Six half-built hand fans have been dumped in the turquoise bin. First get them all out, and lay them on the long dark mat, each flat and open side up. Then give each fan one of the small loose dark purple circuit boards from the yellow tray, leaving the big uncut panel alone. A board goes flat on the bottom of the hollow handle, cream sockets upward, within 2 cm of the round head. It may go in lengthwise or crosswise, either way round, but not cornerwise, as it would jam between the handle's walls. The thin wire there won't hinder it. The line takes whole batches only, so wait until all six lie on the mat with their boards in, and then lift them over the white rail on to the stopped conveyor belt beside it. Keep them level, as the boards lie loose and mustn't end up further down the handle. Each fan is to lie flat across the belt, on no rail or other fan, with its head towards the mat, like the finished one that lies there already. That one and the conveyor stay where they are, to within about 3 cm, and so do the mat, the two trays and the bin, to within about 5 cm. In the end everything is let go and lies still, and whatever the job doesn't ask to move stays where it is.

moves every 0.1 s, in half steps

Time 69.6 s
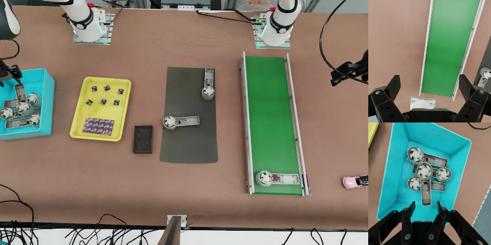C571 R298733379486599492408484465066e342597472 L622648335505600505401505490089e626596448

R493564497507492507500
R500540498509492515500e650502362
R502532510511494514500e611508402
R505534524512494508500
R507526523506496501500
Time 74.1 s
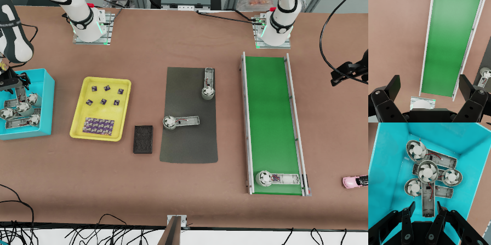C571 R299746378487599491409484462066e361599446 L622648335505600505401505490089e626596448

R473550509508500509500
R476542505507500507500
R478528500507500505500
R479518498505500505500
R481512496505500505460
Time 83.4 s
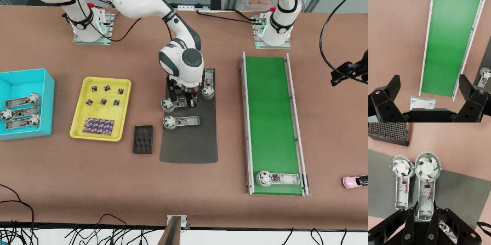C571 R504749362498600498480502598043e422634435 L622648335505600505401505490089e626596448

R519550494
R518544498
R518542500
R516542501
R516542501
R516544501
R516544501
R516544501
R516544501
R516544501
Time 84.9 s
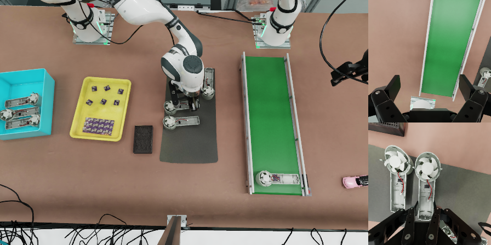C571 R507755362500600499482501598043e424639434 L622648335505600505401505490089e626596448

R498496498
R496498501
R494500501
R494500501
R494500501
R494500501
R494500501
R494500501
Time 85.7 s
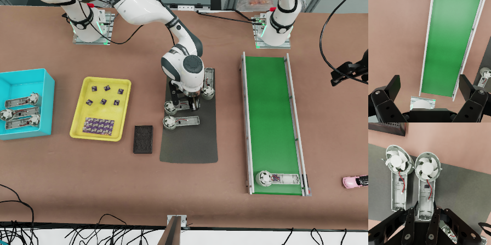C571 R507755362501600499481501598043e424639434 L622648335505600505401505490089e626596448

R494500501
R495500503
R495500505
R497500505
R497502507
R497506505
R497512505
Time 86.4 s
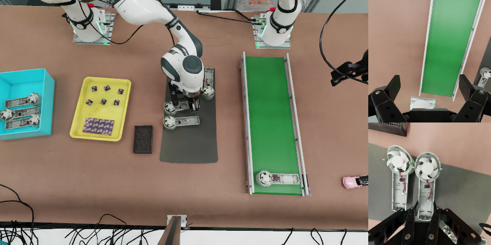C571 R507755361501600499480501598043e424639434 L622648335505600505401505490089e626596448

R497516505
R497518505
R499514504498500500515
R500508502498500500515
R500502502498500500515
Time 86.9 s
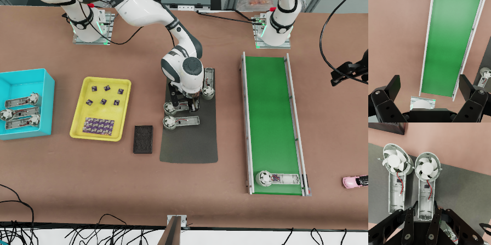C571 R507757362500600500480500598053e424640434 L622648335505600505401505490089e626596448

R500500502498500500509
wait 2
R500480502
R500460502
R500414502
R497374505
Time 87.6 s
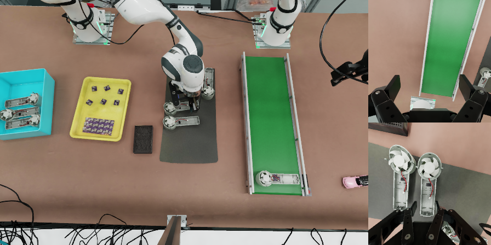C571 R508754361501600498480502598058e424639434 L622648335505600505401505490089e626596448

R475340509
R456320513
R403354515
R353398521
R309452526
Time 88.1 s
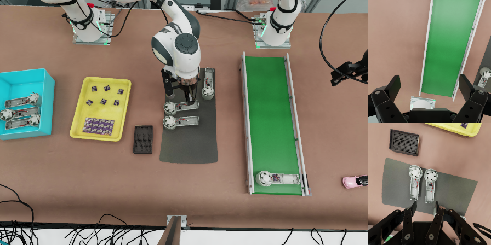C571 R503726359502600498480503598058e417625439 L622648335505600505401505490089e626596448

R286486532
R283500535
R283502539
R288498540
R292494541
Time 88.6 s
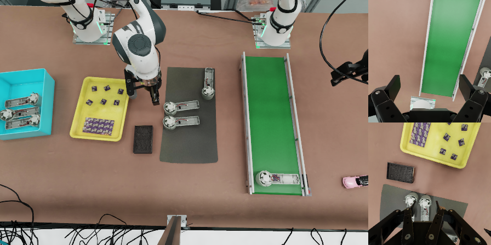C571 R464725359501600500482500598058e398608445 L622648335505600505401505490089e626596448

R294492541
R296492539
R298492538
R301492537
R303492537
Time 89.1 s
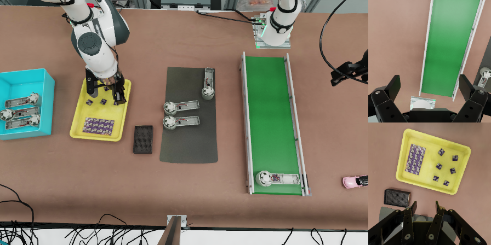C571 R428725361501600500482500598058e381599452 L622648335505600505401505490089e626596448

R307492536496496501500
R309492536496496501500
R311492536496494501500
R313494535496494503500
R317494534496494503500
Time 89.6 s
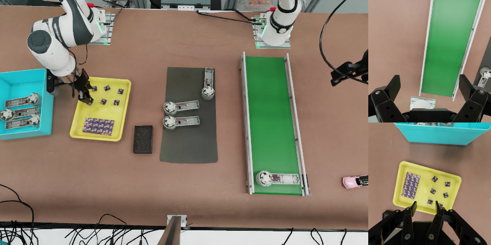C571 R395724362501600501483500598058e368595459 L622648335505600505401505490089e626596448

R321494534496494503500
R323494531496494501500
R322494529496494501500
R324496529496494503500
R324496529496496503500
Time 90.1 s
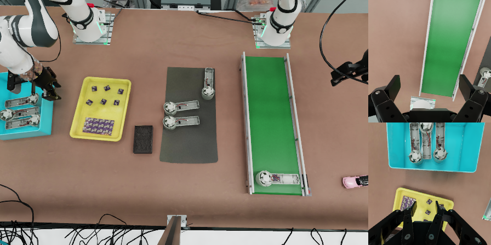C571 R356724364501600500482500598058e357594465 L622648335505600505401505490089e626596448

R328496528496496503500
R328500526499494504500e485500509
R327500520499494504500e493502493
R327514514499494504500
R328532508
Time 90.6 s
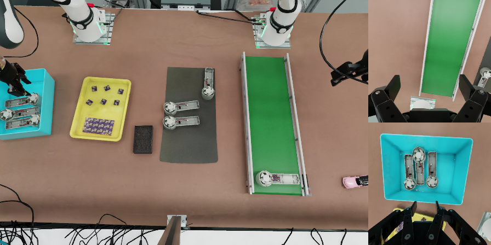C571 R326723368502600498481502598058e354594467 L622648335505600505401505490089e626596448

R339562501503498505500
R347584498505498507500
R391604495506498509500
R429618494508496511500
R466606494508496509500
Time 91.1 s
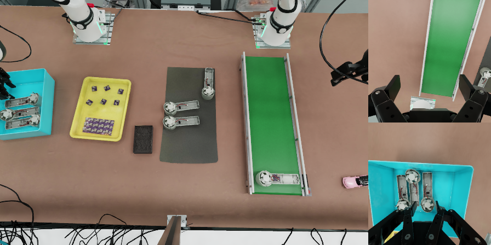C571 R300736369502600496482504598058e357599448 L622648335505600505401505490089e626596448

R491588496507496507500
R501554496505498503500
R502528498
R502510498
R502504500
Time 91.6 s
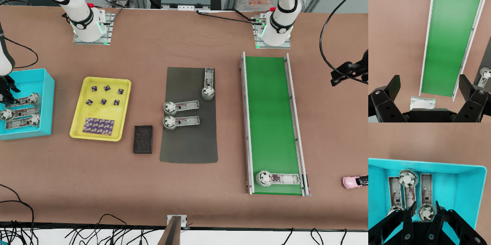C571 R299744369499600499481501598058e359603438 L622648335505600505401505490089e626596448

R504504499
R508506500
R511506502
R511506502
R511506502
R511506502
R511506502
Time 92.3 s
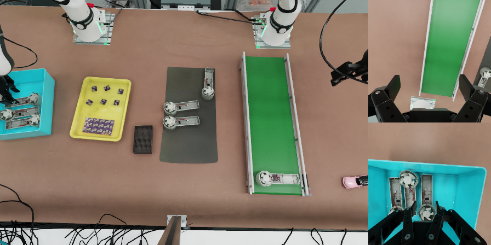C571 R299744368499600499481501598058e359603438 L622648335505600505401505490089e626596448

R509506502
R507504503
R503502504
hold
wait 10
R507518503502500498500
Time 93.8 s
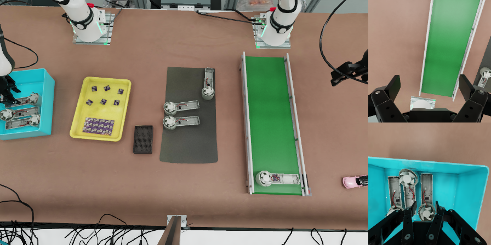C571 R300745368500600499480501598058e359604438 L622648335505600505401505490089e626596448

R511536502
R509554502
R502568502
R494570501
R490566500
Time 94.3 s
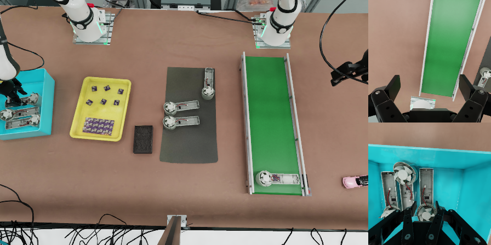C571 R303752369502600498481503598058e358606435 L622648335505600505401505490089e626596448

R487554498
R487542496
R488526492
R487516488
R487510488502500502460
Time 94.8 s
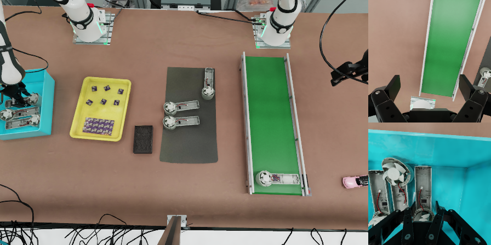C571 R303758370501600499481501598058e358608431 L622648335505600505401505490089e626596448

R487508486502500500460
R489508488502500500460
R490510490502500500460
R492510489502500502460
R492510489502500502460
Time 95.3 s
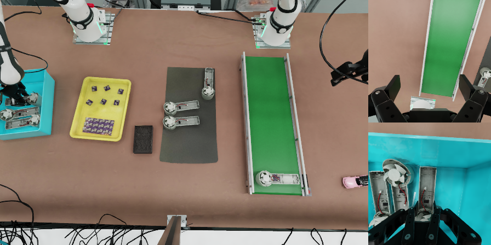C571 R302758370502600498481502598043e358608431 L622648335505600505401505490089e626596448

R492510489
R492510489
R492510489
R492510489
R492490489
R492472491
R495440497
R498410502
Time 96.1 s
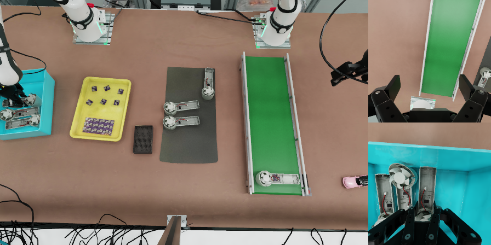C571 R301757368501600498480502598043e358609430 L622648335505600505401505490089e626596448

R504370507
R512338510
R517336513
R522346516499504494490
R521382522501504494490
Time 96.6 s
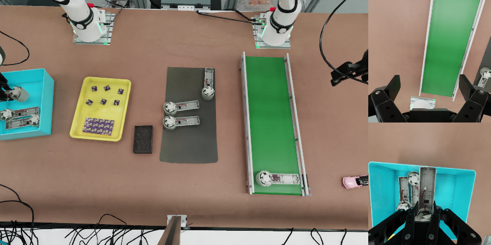C571 R299732366500600498479502598043e357600446 L622648335505600505401505490089e626596448

R517414523
R513452522
R510476518506502501490
R508488519507502503490
R505492517507502503490
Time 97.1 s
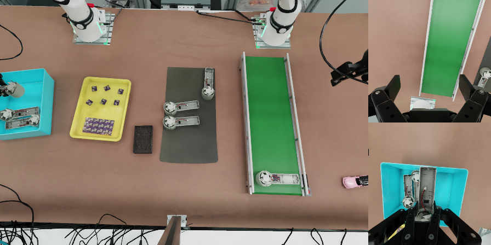C571 R301724366502600497479503598043e355597454 L622648335505600505401505490089e626596448

R504492518507504503490
R504492518507504503490
R504492520507504503490
R504492520507504503490
R504492520507504503490
R504492518507504503490
R504492518507504503490
R502492518507502503490
R502492520507502503490
R502492520507502503490
R502492520505502503490
R502492518504504501490
R504492518504504501490
R504492518504504501490
R504492518504504501490
R504492518504504501490
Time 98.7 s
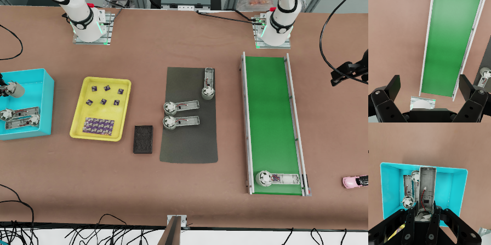C571 R301724366502600497479503598043e355597454 L622648335505600505401505490089e626596448

R504492518504504501490
R505492517
R509492513
R510492508
R507496507
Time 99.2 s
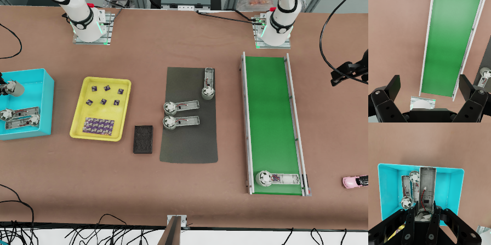C571 R300724368501600500481501598043e355597455 L622648335505600505401505490089e626596448

R507498507
R507498507
R507498507
R528496507500488500490
R551494508500478500490
R598492509500458498490
R639488511499442496490
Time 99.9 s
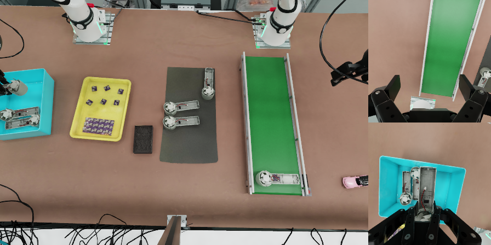C571 R306724368499600502470498595043e355596458 L622648335505600505401505490089e626596448

R674484512497426495490
R691480515497416495490
R695480518495408495490
R694482521495404495490
R690488521497402495490
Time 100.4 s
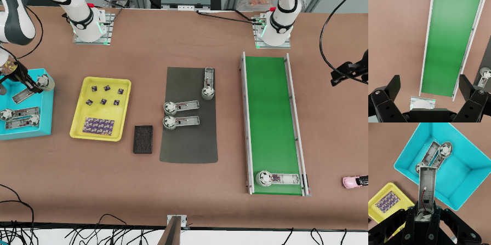C571 R341721369500600501427499568043e354594469 L622648335505600505401505490089e626596448

R686492522497400496490
R682498521499398496490
R677502520500396498490
R671504517500394498490
R668506515500396498490
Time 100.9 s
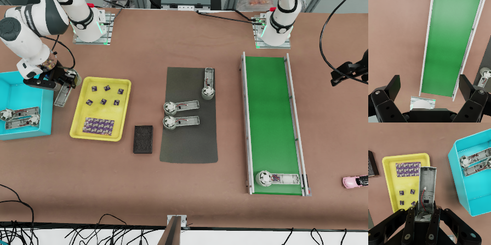C571 R375721371500600501401500511043e355594471 L622648335505600505401505490089e626596448

R668508513500396498490
R669512511500396498490
R671516509502396498490
R673520500502398498490
R676522492502398500490
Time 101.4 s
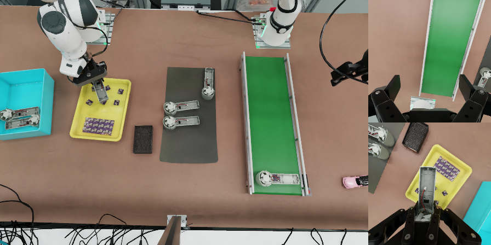C571 R406721376501600501414501448043e360594468 L622648335505600505401505490089e626596448

R679524487500400500490
R683526486500398500490
R683528488502398500490
R683528488502398500490
R686528490502400500490
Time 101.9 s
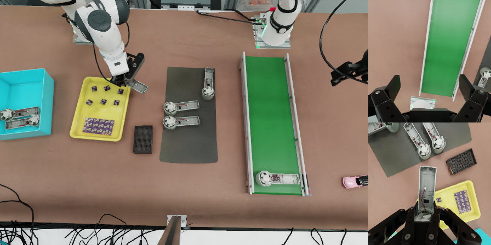C571 R435722377500600500457500410043e374595461 L622648335505600505401505490089e626596448

R688532491504406499490
R693534494504410499490
R695542498506430501490e619558433
R696548502506446501490e619568431
R688562503508468500490
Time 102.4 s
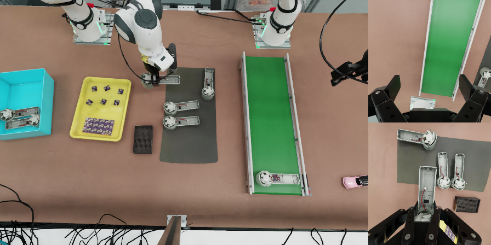C571 R472725379500600498508498400043e394603454 L622648335505600505401505490089e626596448

R675574498508480500490
R631598490508490500490
R594616490506496501490
R555624491506500499490
R535624493505502497490
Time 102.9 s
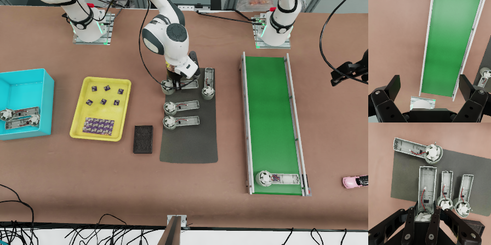C571 R490741379497600499516499401043e410614446 L622648335505600505401505490089e626596448

R525604491505504495490
R523586491505504495490
R522566489505504495490
R520552488505504495490
R518538490507504493490
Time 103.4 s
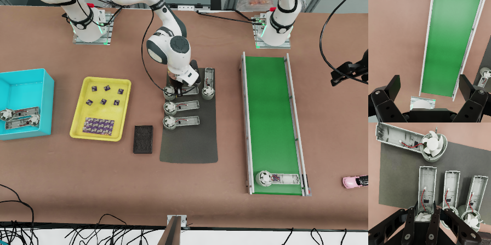C571 R491753378496600499517499401043e415621442 L622648335505600505401505490089e626596448

R517530493507504493490
R515524495507504493490
R516520497505504493490
R516520499505502493490
R516520499507502493490
R514520499507502495490
R514522499507502495490
R515522501507502495490
R513522502507502495490
R513522502507502495490
R513522502507502495490
R513522502507502495490
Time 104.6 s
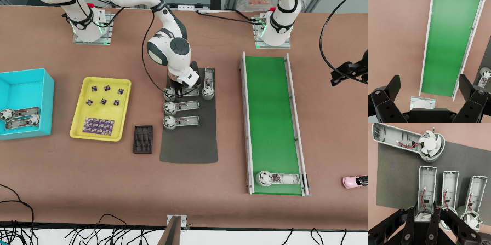C571 R492753377497600499516499401043e416622442 L622648335505600505401505490089e626596448

R513522502507502495490
R512520500505502495490
R510516498503500495490
R508508498
R506502501
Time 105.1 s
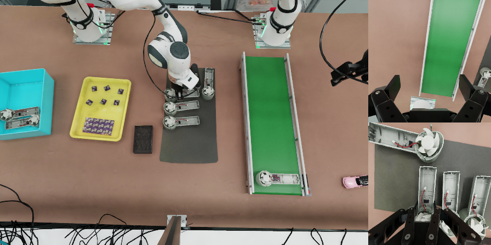C571 R493756377498600501514501401043e417623440 L622648335505600505401505490089e626596448

R507498503
R505496503
R502498502
hold
hold
R500502500
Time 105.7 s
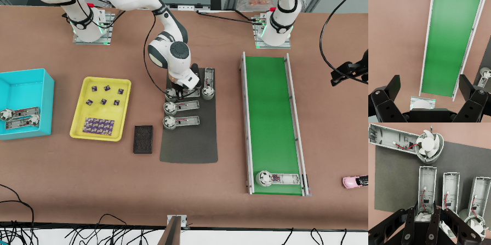C571 R493756377499600501514501401043e417624440 L622648335505600505401505490089e626596448

R500506502
R500510502
R500514502
R500512502502498500515
R500508500502498500515
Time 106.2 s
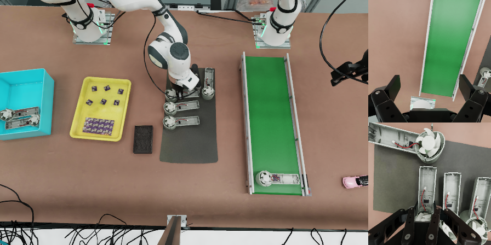C571 R493758377499600501514501401046e417624440 L622648335505600505401505490089e626596448

R500504500500498500515
R500500500500500500508
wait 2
R500480502
R500458502
R498412502
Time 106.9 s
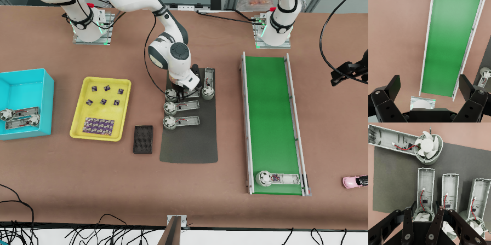C571 R495756376500600501514501401058e416623440 L622648335505600505401505490089e626596448

R493370505
R469334508
R444316507
R386354502
R334400498501496504500
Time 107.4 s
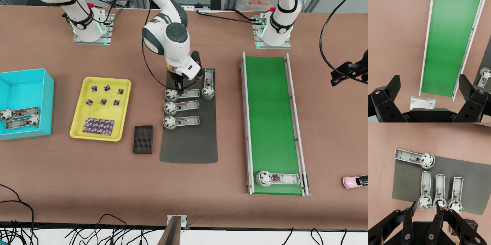C571 R491729374501600501514501401058e407613445 L622648335505600505401505490089e626596448

R292454499
R272486503501496506500
R274498504
R281498507
R287494508
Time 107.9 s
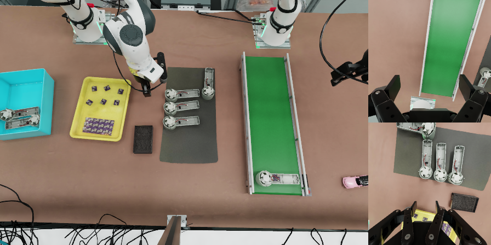C571 R455726369500600503515503401058e390602450 L622648335505600505401505490089e626596448

R290490509496496503500
R290490509495494503500
R292490509495494503500
R294490508494494501466
R298492510496494501466
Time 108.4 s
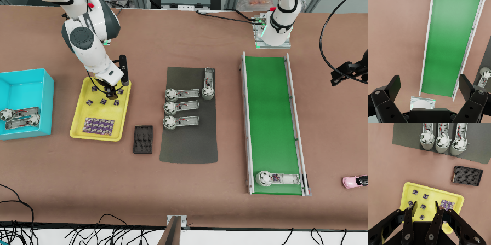C571 R419725366500600503516503401046e375596457 L622648335505600505401505490089e626596448

R300492509496494501469
R302494509496494503487
R306494510496496503500
R310496509
R312496509498494500500
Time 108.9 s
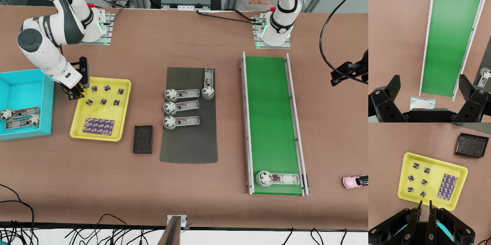C571 R382724362499600502516502401024e364594462 L622648335505600505401505490089e626596448

R314496508498494500500
R314498506498494502500
R316498506498494502500
R319498501498494502500
R318496496499494504500
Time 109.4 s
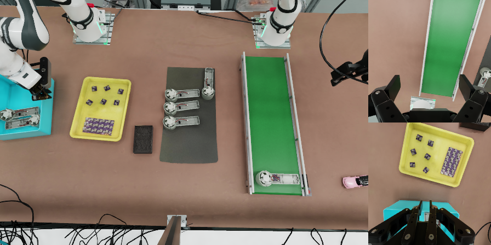C571 R347723361500600501518501402024e358595463 L622648335505600505401505490089e626596448

R316502490499496504500
R316512486501496504500
R323534482
R327552481505498505500
R349564481505498507500
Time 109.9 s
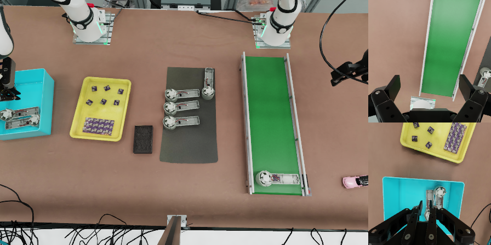C571 R314724359502600498520498402024e357597455 L622648335505600505401505490089e626596448

R370570483508498509500e503544383
R404560487507498507500e496538407
R435548489505500503500
R466530493
R485514495
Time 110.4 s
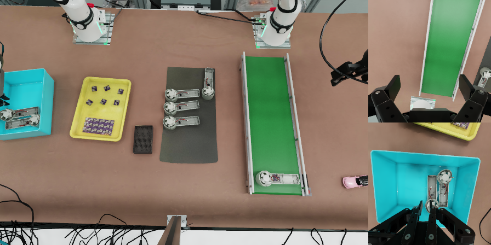C571 R298733357498600501520501402024e357602441 L622648335505600505401505490089e626596448

R497504496
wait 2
R503502504
R503504504
R503504505
R501504506
R501504506
R501522506
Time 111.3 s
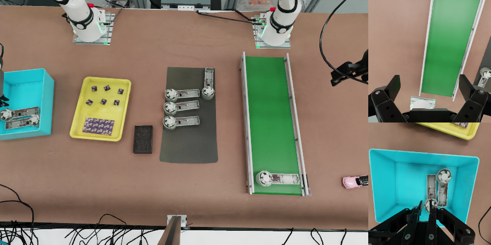C571 R298733356498600501520501402024e357603440 L622648335505600505401505490089e626596448

R501540504502500502500
R499568504
R497590507
R496600509
R494600511
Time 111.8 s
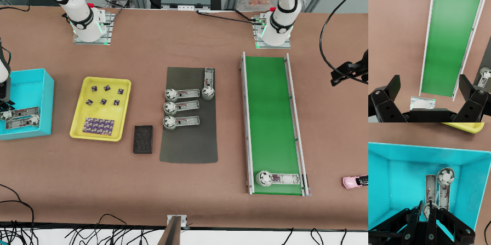C571 R298744356498600501520501402024e357607433 L622648335505600505401505490089e626596448

R494584511
R496566509
R497546505
R496530503
R498516500
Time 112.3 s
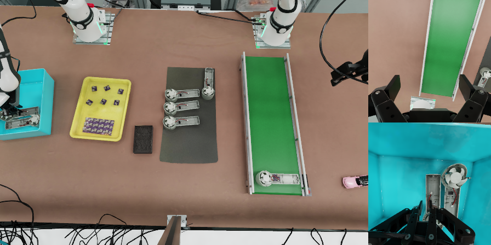C571 R298755357497600502520502402024e356612426 L622648335505600505401505490089e626596448

R498506498
R498502498
hold
hold
hold
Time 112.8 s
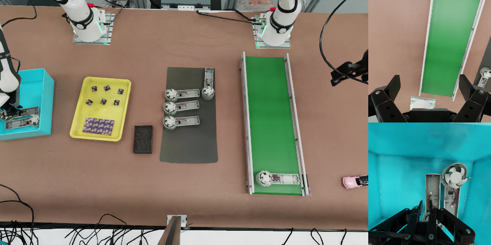C571 R297755357498600502520502402024e356612426 L622648335505600505401505490089e626596448

hold
hold
hold
hold
R500502502500500502476
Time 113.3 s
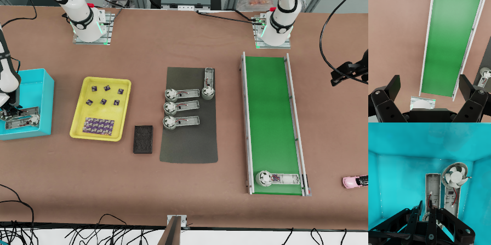C571 R297756357497600502520502402023e356612426 L622648335505600505401505490089e626596448

R500500502500500502476
R500500502500500502478
R501500504500500502494
R504498507502500500495
R504500507502500500495
